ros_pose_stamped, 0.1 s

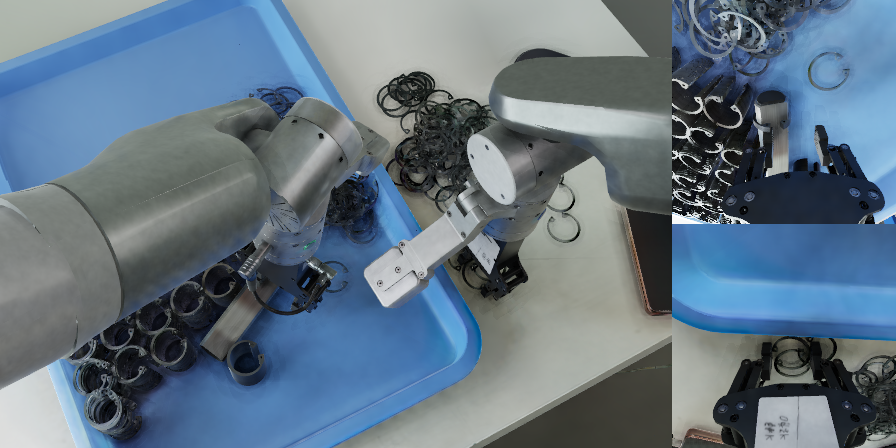R 414 -178 10, 2 1 -100, 97 26 2, 34. L 442 23 40, 8 8 -99, -76 -64 -11, 38. Camera 134 57 801, 42 -12 -90, -28 -96 0
right_pose: {position: {x: 0.4136, y: -0.1776, z: 0.0103}, orientation: {x: 0.609, y: 0.793, z: 0.009, w: 0.006}}
right_gripper: {position: 0.0336}
left_pose: {position: {x: 0.4416, y: 0.0229, z: 0.0401}, orientation: {x: -0.905, y: 0.423, z: -0.020, w: 0.053}}
left_gripper: {position: 0.0378}

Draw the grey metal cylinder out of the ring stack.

right_pose: {position: {x: 0.4135, y: -0.1774, z: 0.0103}, orientation: {x: 0.608, y: 0.794, z: 0.009, w: 0.006}}
right_gripper: {position: 0.0205}
left_pose: {position: {x: 0.4476, y: 0.0205, z: 0.0406}, orientation: {x: -0.905, y: 0.421, z: -0.022, w: 0.056}}
left_gripper: {position: 0.0380}
